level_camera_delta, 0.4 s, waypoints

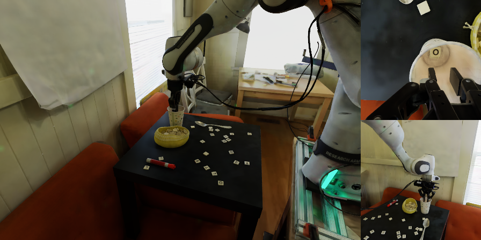R -24 421 900, 0 100 1, -27 0 -96, 26. Camera 520, 0 47 88, 100 -1 0

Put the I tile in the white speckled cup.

R531451470499514499508
